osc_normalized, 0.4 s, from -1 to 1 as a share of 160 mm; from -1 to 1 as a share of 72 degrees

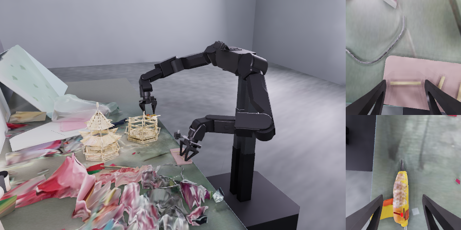R 423 -317 49, -1 38 -93, 100 5 1, 59. L 427 300 27, 47 1 -88, 2 -100 0, 58. Camera 997 1682 791, -33 -88 -34, -94 35 0

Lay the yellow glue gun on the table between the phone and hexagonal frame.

[-0.011, 0.009, -0.155, 0.003, 0.003, 0.001, -0.19, -0.364, 0.192, 0.427, -0.022, -0.164, -0.151, -0.19]
